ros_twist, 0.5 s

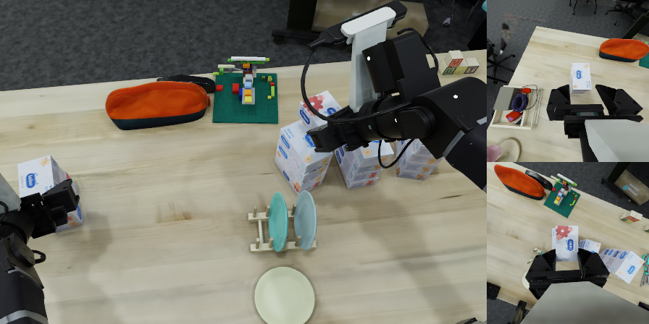R 387 -111 207, 52 23 -83, 41 -91 1, 55. L 331 425 163, 75 19 -63, 23 -97 -1, 80. Camera 19 90 768, 49 -5 -87, -11 -99 0

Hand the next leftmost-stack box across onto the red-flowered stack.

right_twist: {linear: {x: 0.000, y: 0.035, z: -0.064}, angular: {x: 0.00, y: 0.00, z: 0.02}}
right_gripper: {position: 0.042}
left_twist: {linear: {x: 0.028, y: 0.003, z: -0.053}, angular: {x: 0.00, y: 0.00, z: -0.02}}
left_gripper: {position: 0.081}
